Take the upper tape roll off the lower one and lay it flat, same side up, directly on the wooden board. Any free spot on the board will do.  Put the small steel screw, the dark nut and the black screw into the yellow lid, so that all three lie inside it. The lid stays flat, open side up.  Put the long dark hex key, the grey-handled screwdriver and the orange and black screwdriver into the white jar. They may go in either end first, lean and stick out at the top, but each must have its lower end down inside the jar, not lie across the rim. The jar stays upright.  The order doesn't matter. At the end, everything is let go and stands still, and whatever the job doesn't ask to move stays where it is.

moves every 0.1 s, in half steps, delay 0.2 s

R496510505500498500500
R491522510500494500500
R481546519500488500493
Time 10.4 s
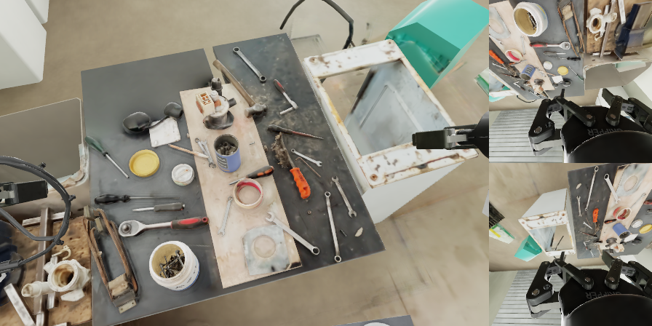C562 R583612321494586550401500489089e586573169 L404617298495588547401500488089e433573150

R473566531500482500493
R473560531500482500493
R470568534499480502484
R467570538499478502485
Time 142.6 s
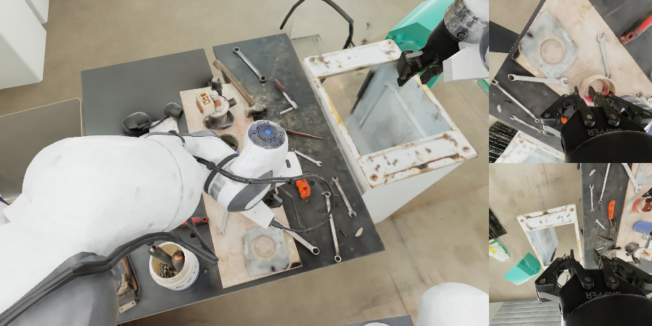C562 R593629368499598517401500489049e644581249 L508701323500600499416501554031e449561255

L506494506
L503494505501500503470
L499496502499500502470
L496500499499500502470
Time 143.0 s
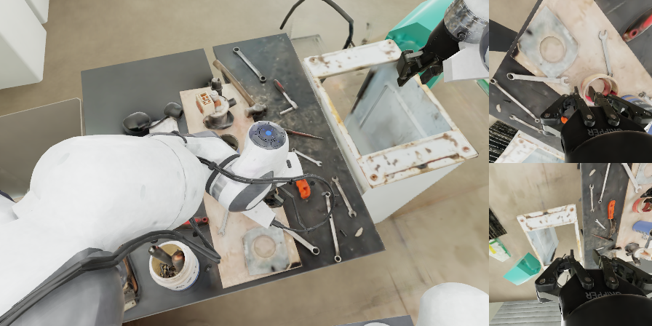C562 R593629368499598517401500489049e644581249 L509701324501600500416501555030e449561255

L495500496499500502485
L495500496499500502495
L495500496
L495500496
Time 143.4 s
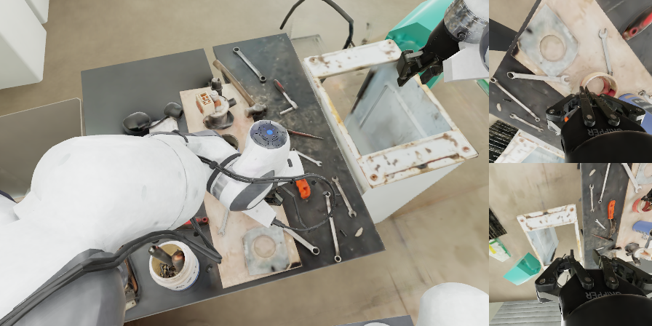C562 R593629368499598517401500489049e644581249 L509701324500600500417500555005e450561255

L495500496
L497500497
L497500497
L497500497
L497500497
L497500497
L497500497
L497500497
L497500497
L497500497
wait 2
L499496497
L499490497
L500478500
L503466503
L513450519501494498496
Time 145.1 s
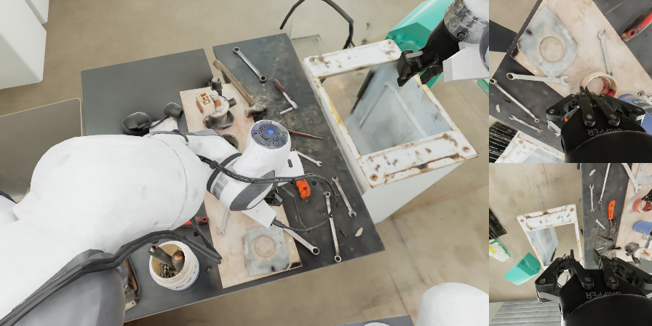C562 R593629368499598517401500489049e644581249 L508701323499600499416500555005e449561255

L526438536501492496496
L542436560501488496496
L555440577502484494496
L554456568500486494496
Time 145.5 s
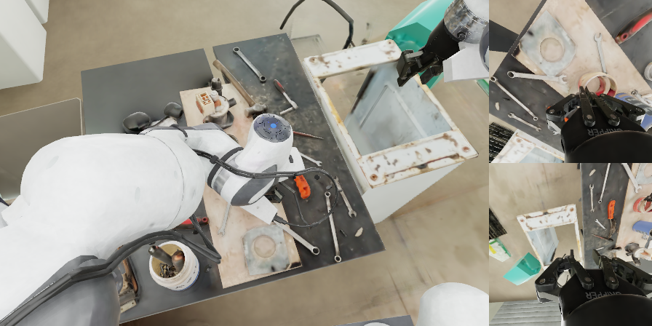C562 R593629368499598517401500489049e644581249 L508697325497600499415498553005e449560254

L562474575501486492496
L566490582498486493496
L568498583498486493496
L569500594498486493496
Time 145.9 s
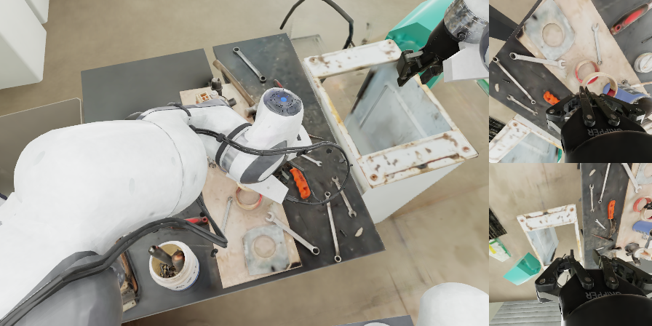C562 R593629368499598517401500489049e644581249 L512689334497600501411497546005e450562255

L569500600498484493496
L564500594498486493496
L556502600499484491496
L548502606501482492496
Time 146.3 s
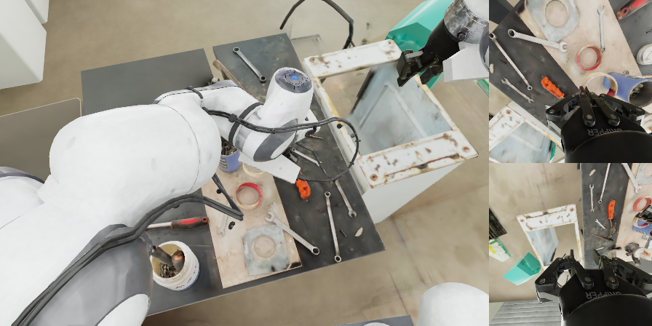C562 R593629368499598517401500489049e644581249 L517688347496600500408497538005e454569263

L540502597501484492496
L531504600499484491496
L524508602499482491496
L522508595499484491496
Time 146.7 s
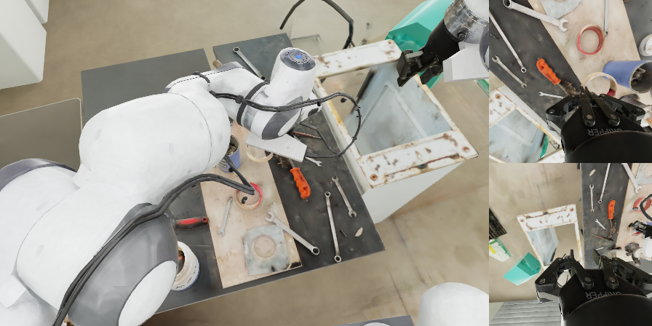C562 R593629368499598517401500489049e644581249 L519688359496600500405496530005e457577269

L509514595499484491496
L499518594499484491496
L503516577499486489496
L490520570499488489496
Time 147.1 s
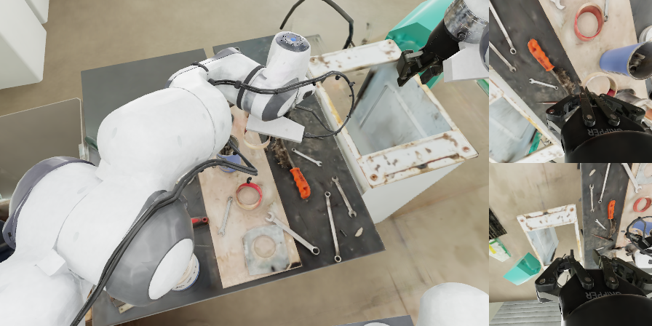C562 R593629368499598517401500489049e644581249 L516689370495600500403496523005e458584274

L477526564499488489496
L470534555499490489496
L469540549499492489496
L488530536502496488496
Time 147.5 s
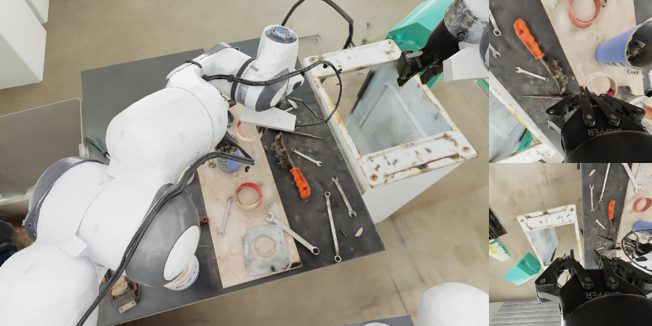C562 R593629368499598517401500489049e644581249 L509694379495600499401495516005e458592279

L502532528502498488496
L514532523504502489496
L517530520504502489496
L519530519504502487496
